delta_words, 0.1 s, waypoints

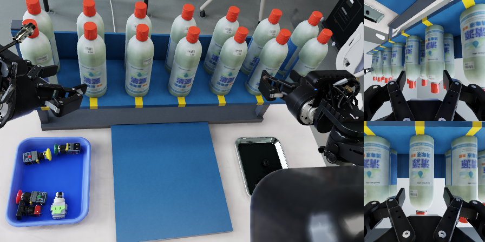R 327 538 533, -16 37 91, -99 0 -17, 72. L -133 514 425, 47 49 73, -84 0 54, 72. Camera 994, 14 82 56, 99 -17 0

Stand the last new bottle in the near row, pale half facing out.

R left 4 up 11 near 13 tipaway 1 ccw 1 open 1 L right 1 down 1 ccw 1 open 1
